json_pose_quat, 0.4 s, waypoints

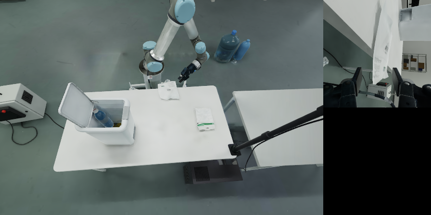R 77 312 32, 86 -39 -34, 27 -21 94, 49. Camera 851 481 959, -44 -19 -88, -41 91 1
{"arm": {"position": [0.077, 0.312, 0.032], "rotation": [0.473, 0.703, 0.416, 0.330], "gripper": 0.049}}

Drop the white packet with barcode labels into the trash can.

{"arm": {"position": [0.050, 0.294, 0.007], "rotation": [0.558, 0.575, 0.431, 0.414], "gripper": 0.050}}
